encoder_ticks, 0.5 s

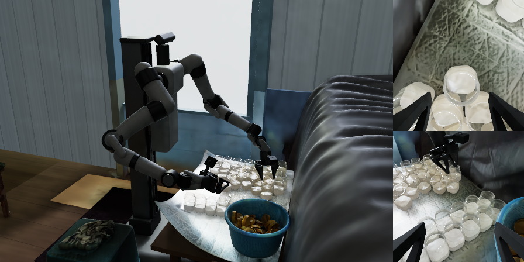R joints 51 47 23 -126 26 -11 -52, 355 -193 233, 56 79 -27, 82 -58 0, 74. L joints -17 24 -34 -79 -15 34 -47, 537 118 119, 18 -36 -92, -90 -43 0, 62. Torso joints 480. Base. Camera 619 -1582 978, -25 91 -34, 97 26 0
2624,2588,2311,620,2338,1923,1452,74,1854,2322,1666,1150,1878,2438,1512,62,480,0,0,2048

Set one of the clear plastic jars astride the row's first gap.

2624,2588,2311,620,2338,1923,1452,74,1857,2318,1668,1151,1875,2436,1512,63,480,0,0,2048
